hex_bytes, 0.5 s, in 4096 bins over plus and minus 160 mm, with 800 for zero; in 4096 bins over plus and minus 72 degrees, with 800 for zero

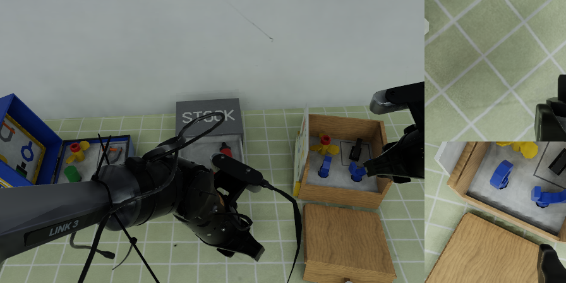R 249 429 330, -12 88 45, 97 0 24, 20. L 12 522 263, 28 95 17, 76 -11 -64, 22. Camera 581, -3 74 67, 100 4 0

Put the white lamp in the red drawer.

800800800800800800CE981781966368E7D25DFD45
